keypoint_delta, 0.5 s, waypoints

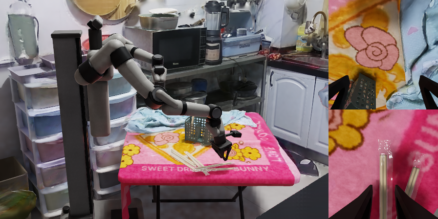R 284 828 1604, 24 97 10, 42 -1 -91, 29. L -26 682 1942, -1 100 1, -16 -1 99, 89. Camera 871, 0 34 94, 100 0 0

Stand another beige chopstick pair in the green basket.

R501531501498500506502501497 L500500500501500496500500505
